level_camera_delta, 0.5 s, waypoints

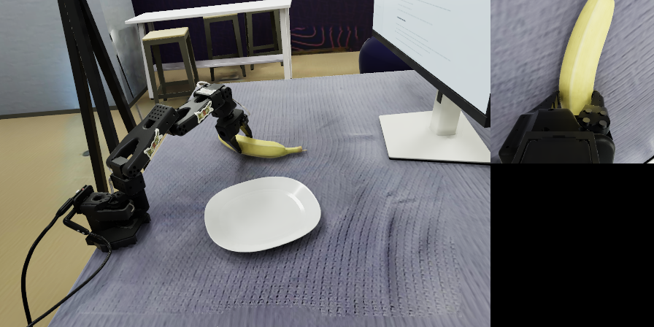R -48 381 768, 20 95 23, 61 -30 73, 36. Camera 409, -6 49 87, 99 11 0

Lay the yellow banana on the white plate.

R497457483496503503464
